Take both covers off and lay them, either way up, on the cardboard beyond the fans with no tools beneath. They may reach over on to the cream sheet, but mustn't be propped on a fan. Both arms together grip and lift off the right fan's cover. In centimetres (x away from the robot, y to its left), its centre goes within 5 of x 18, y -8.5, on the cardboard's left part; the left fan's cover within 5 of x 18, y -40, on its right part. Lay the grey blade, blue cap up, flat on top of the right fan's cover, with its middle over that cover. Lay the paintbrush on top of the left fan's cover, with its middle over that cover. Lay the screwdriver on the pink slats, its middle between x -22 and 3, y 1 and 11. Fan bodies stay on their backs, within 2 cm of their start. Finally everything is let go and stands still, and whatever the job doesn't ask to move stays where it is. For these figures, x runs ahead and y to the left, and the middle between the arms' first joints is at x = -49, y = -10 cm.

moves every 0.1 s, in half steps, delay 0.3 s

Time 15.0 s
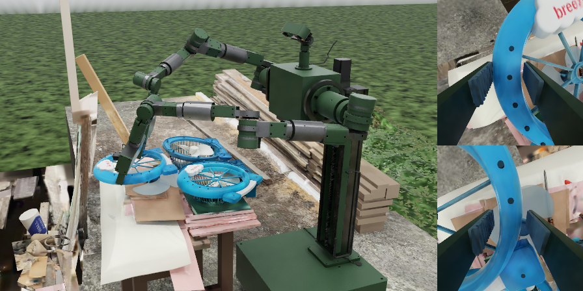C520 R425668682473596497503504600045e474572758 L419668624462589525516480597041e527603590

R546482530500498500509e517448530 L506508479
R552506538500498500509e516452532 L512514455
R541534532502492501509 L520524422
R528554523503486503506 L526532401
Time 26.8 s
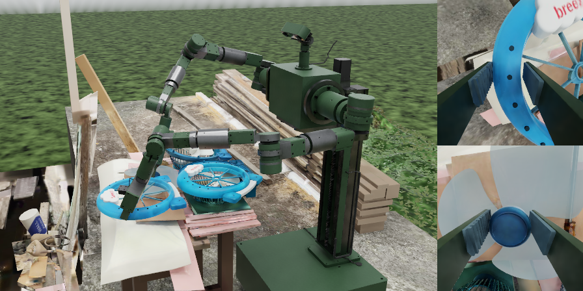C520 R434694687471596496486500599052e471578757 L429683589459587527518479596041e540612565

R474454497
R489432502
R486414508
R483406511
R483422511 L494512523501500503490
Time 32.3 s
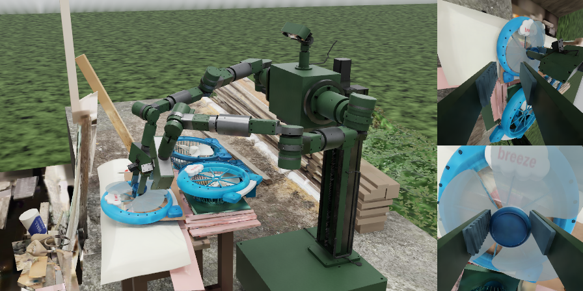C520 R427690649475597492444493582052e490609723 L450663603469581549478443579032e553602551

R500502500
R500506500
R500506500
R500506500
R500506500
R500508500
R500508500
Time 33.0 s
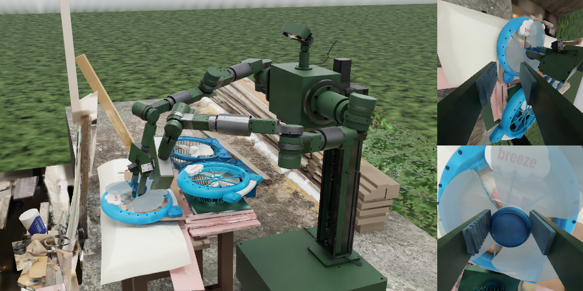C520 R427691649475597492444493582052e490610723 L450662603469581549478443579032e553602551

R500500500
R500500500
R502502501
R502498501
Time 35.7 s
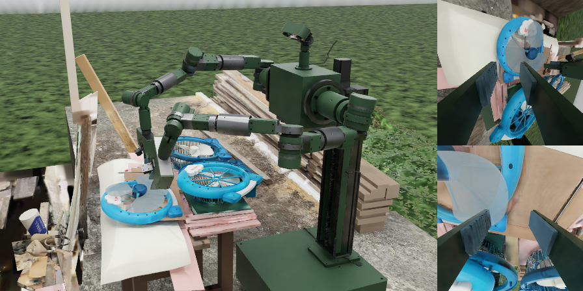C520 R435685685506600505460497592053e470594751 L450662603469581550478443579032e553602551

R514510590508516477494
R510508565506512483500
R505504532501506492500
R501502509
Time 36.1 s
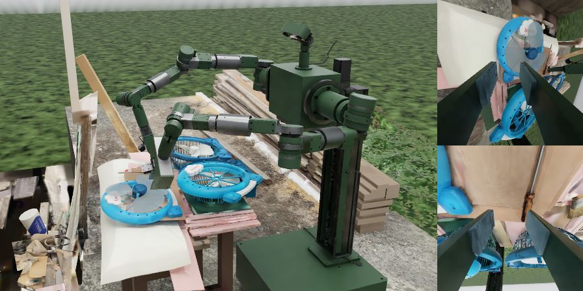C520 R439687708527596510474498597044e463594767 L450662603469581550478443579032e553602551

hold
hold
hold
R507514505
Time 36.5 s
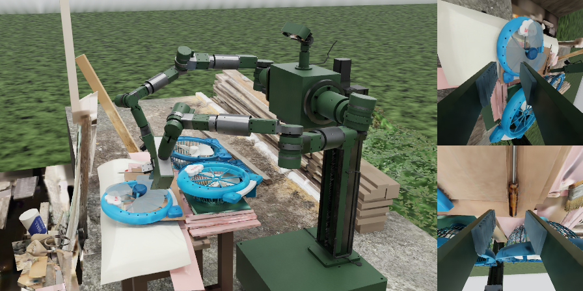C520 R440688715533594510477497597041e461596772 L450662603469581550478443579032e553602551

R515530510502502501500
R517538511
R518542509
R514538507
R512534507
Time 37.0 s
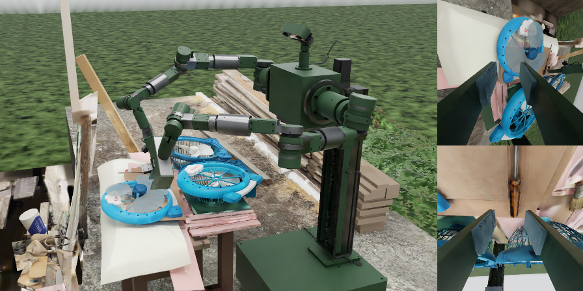C520 R443692715533594510478497598041e460597774 L450662603469581550478443579032e553602551

R508520503
R502506501
hold
hold
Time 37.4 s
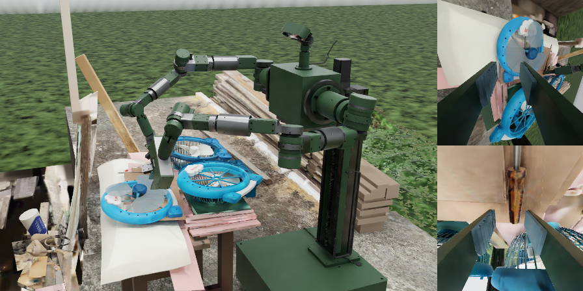C520 R446699716533594510478497598041e460599775 L450662603469581550478443579032e553602551

hold
R500502500
R500506500
R500508500
R500506500
R500506500
R500508500
R500508500
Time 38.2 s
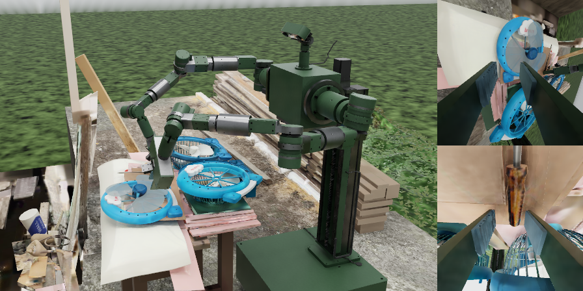C520 R446700717533594510479497598041e460600775 L450662603469581550478443579032e553602551

R499508502
R500506500
R500506500
R500506500
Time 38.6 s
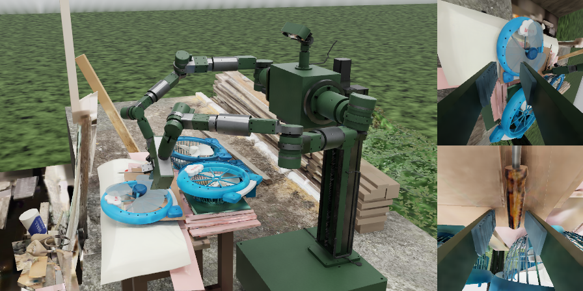C520 R446701717533594510479497598041e459601775 L450662603469581550478443579032e553602551

R500508500
R500500500
R500500500
R500500500
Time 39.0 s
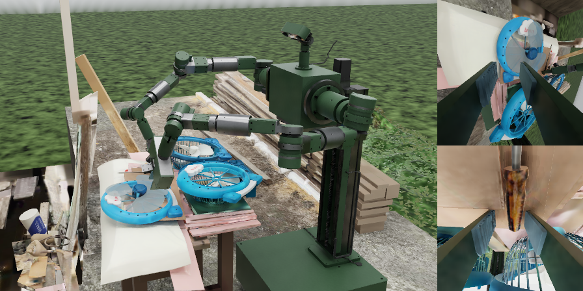C520 R446702717534594510480497598041e459602775 L450662603469581550478443579032e553602551

R500498500
hold
R500500500500500500460
R500500500500500500460
R500500500500500500475
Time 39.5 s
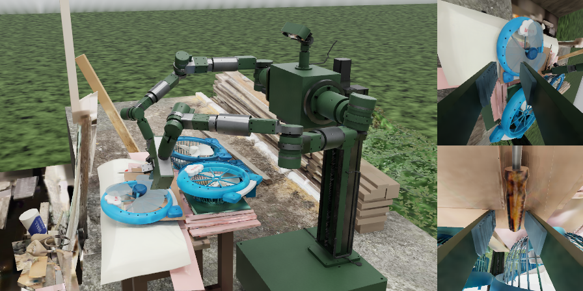C520 R446702717533594510479497598041e459601775 L450662603469581550478443579032e553602551

R498500499500500500482
R500500500500500500482
R501500498500500500482
hold
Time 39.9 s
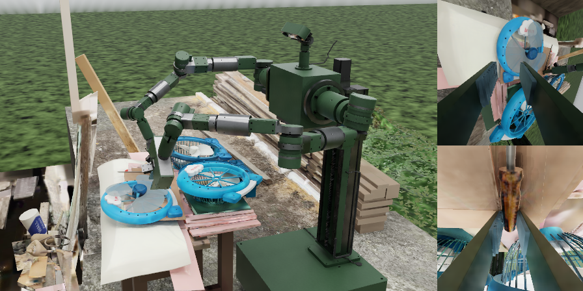C520 R445702718533594511479496598019e460600775 L450662603469581550478443579032e552601552

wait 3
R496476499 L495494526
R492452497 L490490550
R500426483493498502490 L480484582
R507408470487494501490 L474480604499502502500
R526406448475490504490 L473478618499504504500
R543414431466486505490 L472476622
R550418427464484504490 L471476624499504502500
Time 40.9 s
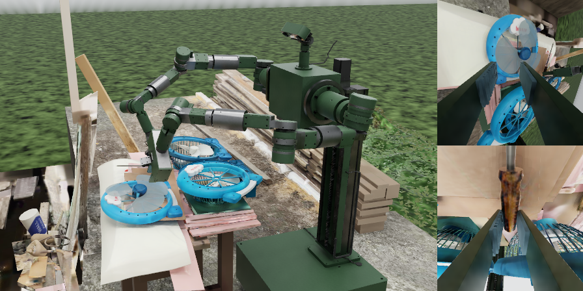C520 R446689714533594507477501597019e460594777 L446659619468581550478443579032e547599558

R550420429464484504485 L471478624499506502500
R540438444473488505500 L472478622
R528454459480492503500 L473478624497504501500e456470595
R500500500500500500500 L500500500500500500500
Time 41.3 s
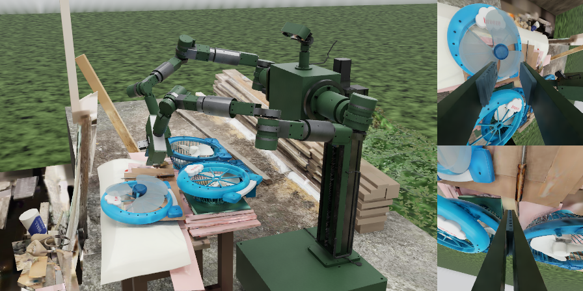C520 R455674701530595489467521592000e461585783 L441655641468581550481443580032e539595569

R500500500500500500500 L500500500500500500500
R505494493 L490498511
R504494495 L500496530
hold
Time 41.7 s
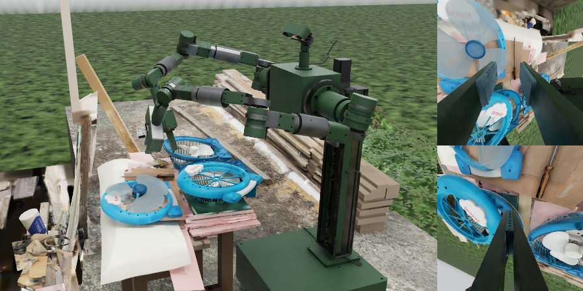C520 R458668696529594481463529588000e462581786 L436653652468581549481444580031e533591581

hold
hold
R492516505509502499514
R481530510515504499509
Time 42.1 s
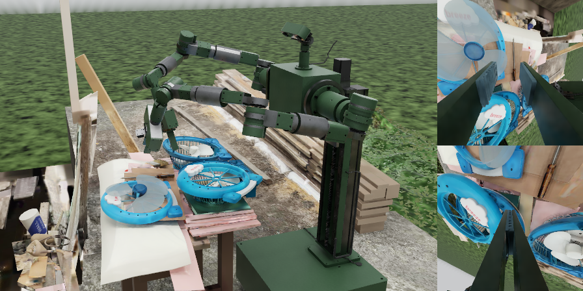C520 R460666694530593480463531587000e462582785 L437652658469581550483443580031e532591582

R471548515524504498514
R463558518530506498510
R463564520530506498518
R463564520530506498513
R471552515526504499512
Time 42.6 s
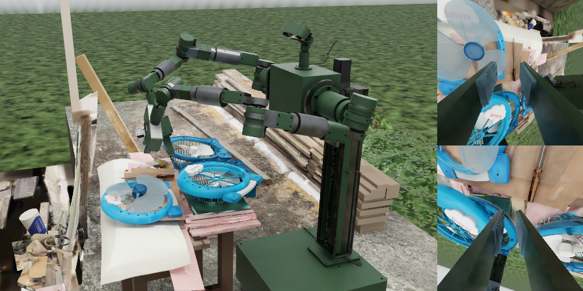C520 R454673697530595491466519592019e462585778 L437652658469581550483443580031e532591582

R479542511522502498508
R489522507511502498500
R500508500
hold
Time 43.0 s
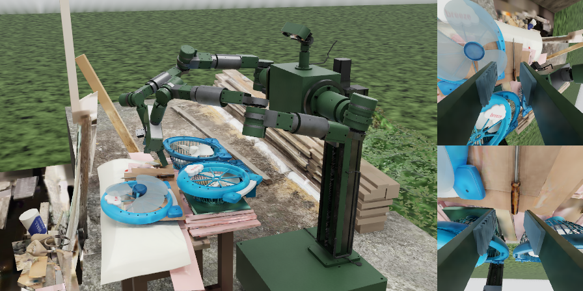C520 R446685701530595509469501595041e464594763 L437652658469581550483443580031e532591582

hold
hold
R507520505
R512542509
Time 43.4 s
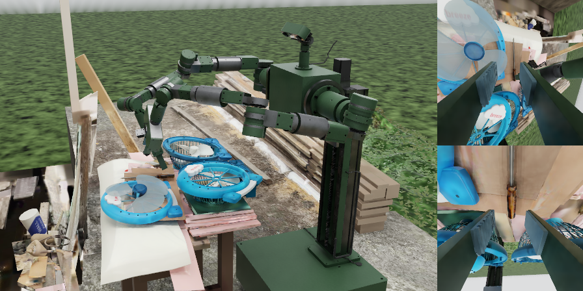C520 R446688701531594513469497595042e465598760 L437652658469581550483443580031e532591582

R515552510
R515554510
R514546509
R512540507
R508522503499500502460
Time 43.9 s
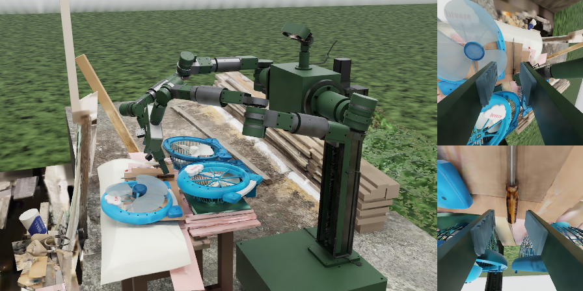C520 R448696702531594512469498595042e464601761 L437652658469581550483443580031e532591582

R504508501499500502460
R499500502500500500473
R500500500500500500482
R500500500500500500482
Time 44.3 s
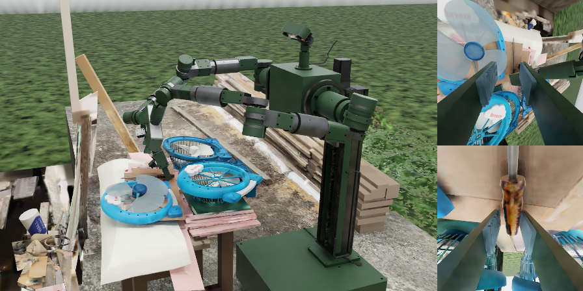C520 R451702704531594512469498595019e463603763 L437652658469581550483443580031e532591582

R500500500500500500482
hold
hold
hold
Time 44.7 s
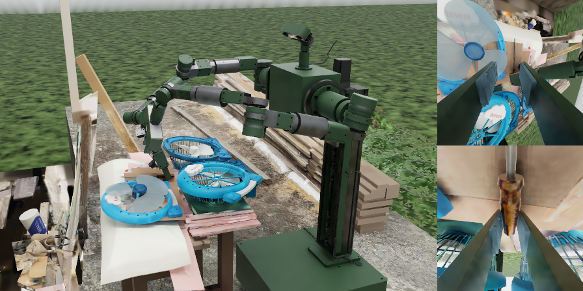C520 R450702703531594512470498595019e463603763 L437652658469581550483443580031e532591583

hold
R496480499 L496498522
R494462498 L491494541
R496438492497500501490 L492494546
R498420489494498500490 L493494542
R513412477478496501490 L492494540
R528410470468494501490 L492496538
R535412468465494502490 L494496534
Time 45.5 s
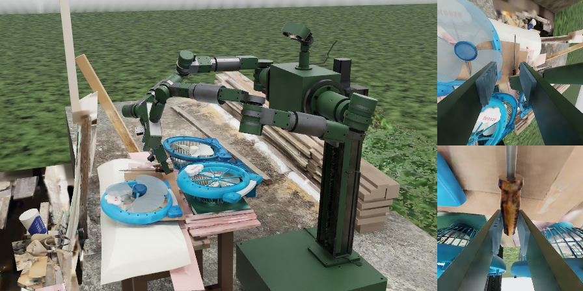C520 R449691703530595511469499595019e463596766 L435651665469581550482444581031e530590588

R538418467463494501490 L495496532
R531436475470496502490 L495496526
R519454484478496501490 L495496524
R510476491489498500490 L496496522
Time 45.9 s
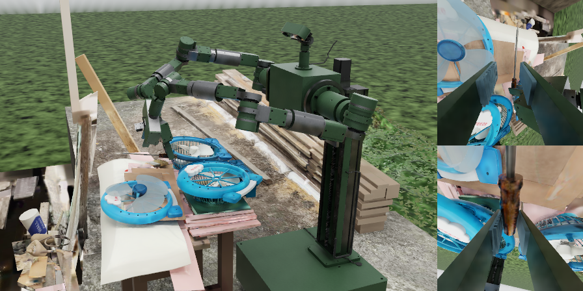C520 R457673696530595489464522591019e462585778 L433650672468581550482443581031e528590594

R503494499 L496498522
L498500512
L500500504
hold
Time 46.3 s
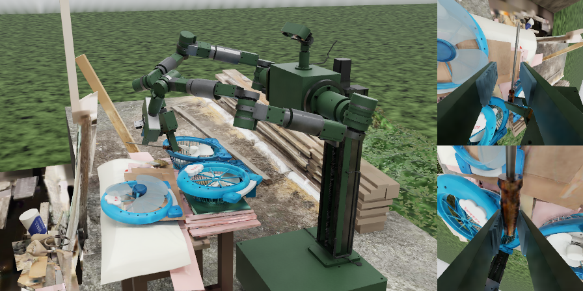C520 R460668694530593480463531588019e462582785 L432649677468581550482443581031e527590598

hold
L493514514499502502500
L485528529
L484536537
L483542534
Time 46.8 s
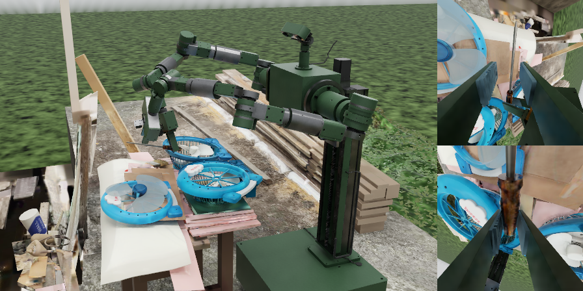C520 R459667694530593480463531588019e462582785 L431649678468580550483443580031e526591601

L485540529
L488536526
L494520515498500499469
L499506504498500499469
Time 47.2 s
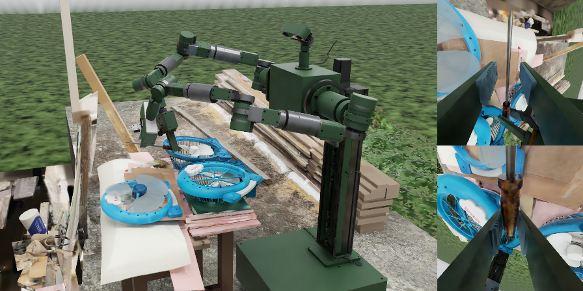C520 R459667694530593480463531588019e462582785 L428658685468581550483443581031e524596608

L500500500500500500485
hold
hold
hold
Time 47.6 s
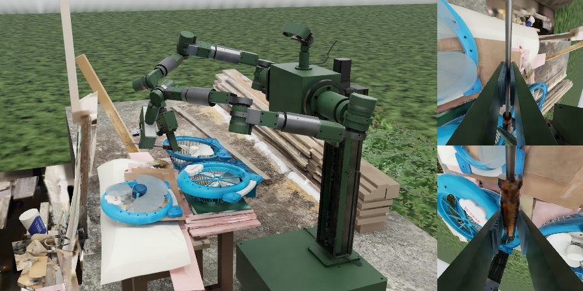C520 R459667694530593480462531587020e462582785 L427661687469581549485444582005e523598611

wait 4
R500500500500500500524
R500500500500500500524
R500500500500498500516
hold
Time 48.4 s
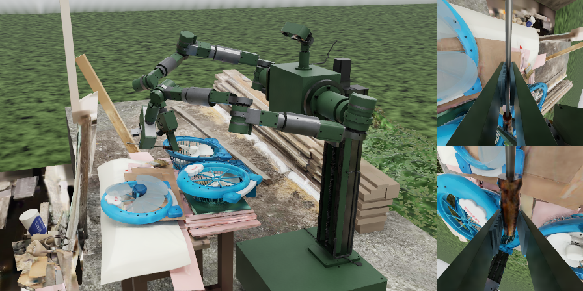C520 R459667694529593480464531588026e462582785 L427661686469581549482444581004e523598611

hold
hold
R492478505
R485456512
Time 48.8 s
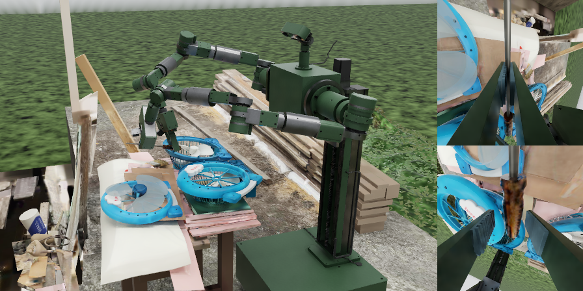C520 R459667694530593480463531588043e462581786 L427661687469581549483444581004e523598611

R463466542500500500508 L504504478
R444484571500500500508 L510506457
R433506590500502500514 L517508425503500497497
R433520595500502500510 L522512401504500495497
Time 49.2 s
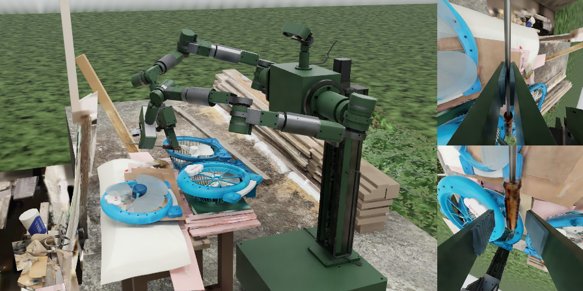C520 R457661697530593479462532587048e462580789 L428661686469581550484444581004e523598608

R432524598500502500514 L523514387504498495497
R432524598500500500510 L525516386504498495497
R436534598504496500512 L526516384504498495497
R441544597508494501508 L528516384504498495497
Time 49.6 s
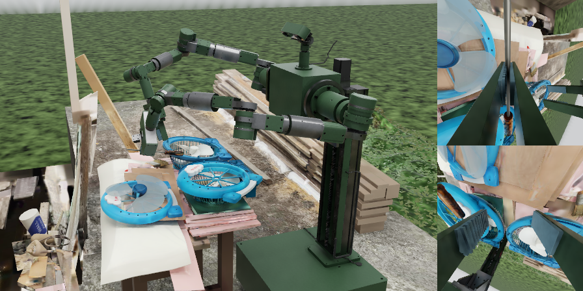C520 R442663716529593479462532587068e461582801 L432663667471581551483443580004e527599593

R451562593513486500508 L528516384506498496497
R460574585517480500505 L526516384506498496497
R472586575523476500500 L526518384504498495497
R483592564528472500500 L528516384504498495497
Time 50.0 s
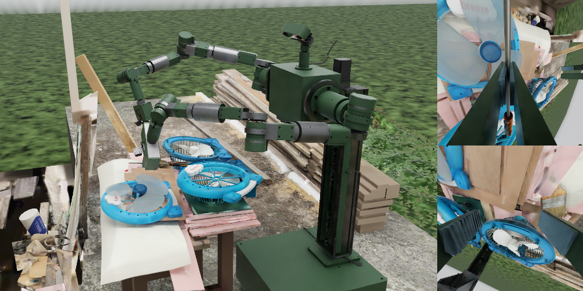C520 R429672736530594485457527586083e460587806 L438666644473580554480441578004e534602575

R492574546523476500500 L526516390504498495497
R495556532517482500500 L526516395504498495497
R500530517509490499500 L521512420504498495497
R501508503 L514508439
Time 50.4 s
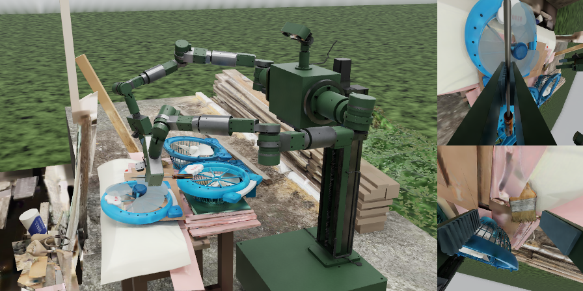C520 R425690750531595507441513580085e458594801 L443670620475579556478440577004e541606563

L507504470
L503502492
hold
hold
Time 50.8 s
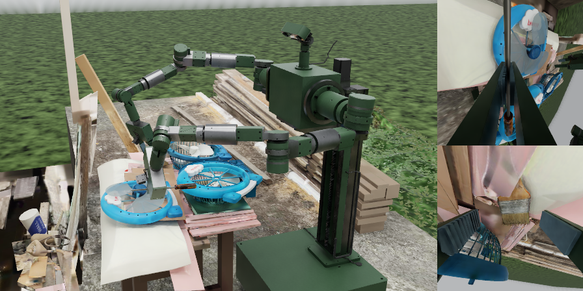C520 R424693752530595512438510578085e458597798 L447672607476579557476439575004e545609558

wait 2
R503518510500490500500
R504536518498478499500
R508548520498480499500
R511550517500488500500
R512546513500494500500
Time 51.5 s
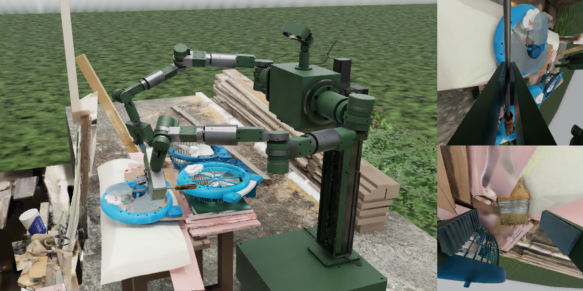C520 R425695753529595513434510574085e457597798 L447672607476579557476439575004e546609558

R510540508
R507522505
R501506503
hold
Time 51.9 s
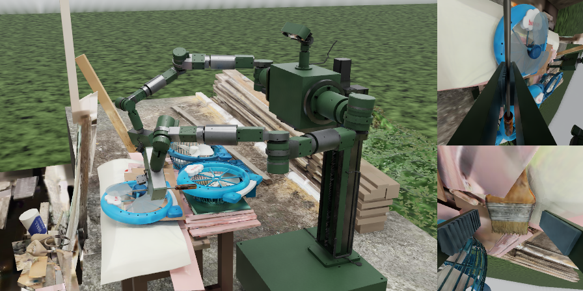C520 R427705756528595515428511569085e457601800 L447672607476579557476439575004e546609558

hold
hold
R500504500
R500506500
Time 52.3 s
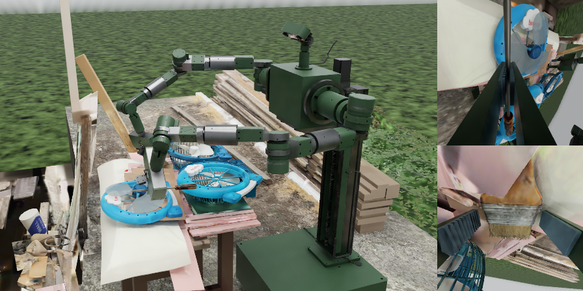C520 R428708756529595515428511568085e457603800 L447672607476579557476439575004e546609558

R500506500
R500506500
R500506500
R500506500
R500506500
R500500500
R500500500
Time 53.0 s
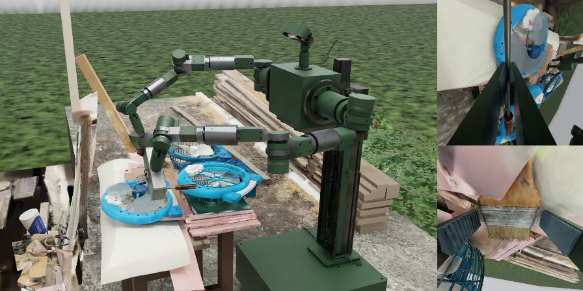C520 R427708757528595515428511569085e457603800 L447672607476579557476439575004e546609558

hold
hold
R500502500500500500460
R499500502500500500460
R500500500500500500460
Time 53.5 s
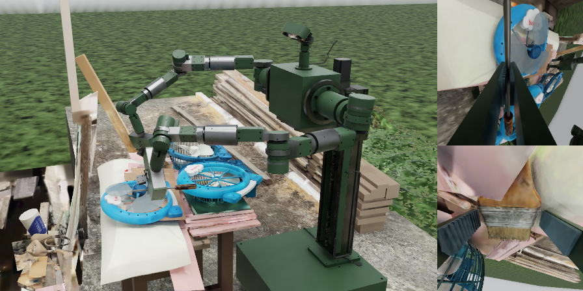C520 R427708756529595515428511569085e457603800 L447672607476579557476439575004e546609558

R501500498500500500460
R501500498500500500460
R500500500500500500460
hold
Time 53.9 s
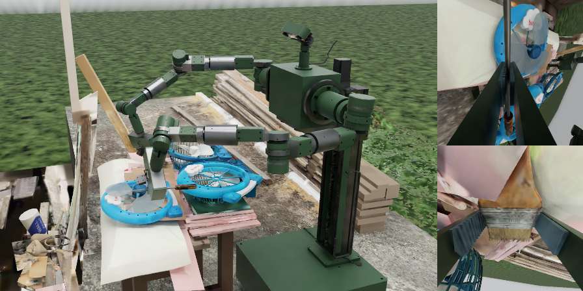C520 R427709757528595516428510569068e457603800 L447672607476579557476439575004e546609558

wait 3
R493492502500508500490
R484484503500518500490
R483488505500532500490
R486494503500540500490
R486498503500542500490
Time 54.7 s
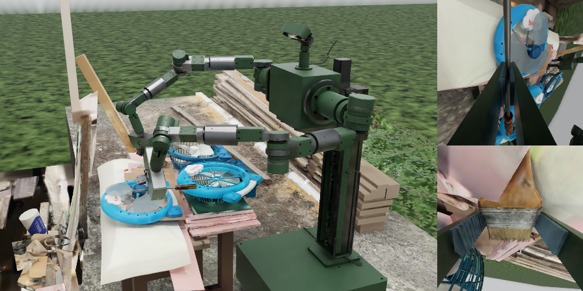C520 R426708757529595515431510571068e457604800 L447672607476579557476439575004e546609558

R486498503500544500490
R484462503500534500490
R483424500500522500490
R482396496500510500490
